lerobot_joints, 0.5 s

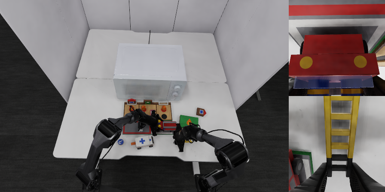R joints 27 93 -39 10 31 107, 230 -162 41, 8 17 -98, -99 -5 -9, 29. L joints -38 127 -76 -72 36 -68, 318 -77 45, 2 -71 -71, 100 3 0, 62. Camera -93 47 1073, 52 -1 -85, 2 -100 2
{"right_j1.pos": 27.3, "right_j2.pos": 92.6, "right_j3.pos": -39.2, "right_j4.pos": 9.7, "right_j5.pos": 31.1, "right_j6.pos": 106.5, "right_grip.pos": 29, "left_j1.pos": -37.9, "left_j2.pos": 127.0, "left_j3.pos": -75.6, "left_j4.pos": -72.2, "left_j5.pos": 36.3, "left_j6.pos": -68.5, "left_grip.pos": 62}

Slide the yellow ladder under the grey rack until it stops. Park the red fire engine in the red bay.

{"right_j1.pos": 20.4, "right_j2.pos": 86.1, "right_j3.pos": -41.1, "right_j4.pos": 3.9, "right_j5.pos": 36.8, "right_j6.pos": 60.0, "right_grip.pos": 18, "left_j1.pos": -37.9, "left_j2.pos": 127.0, "left_j3.pos": -75.6, "left_j4.pos": -72.2, "left_j5.pos": 36.3, "left_j6.pos": -68.5, "left_grip.pos": 50}
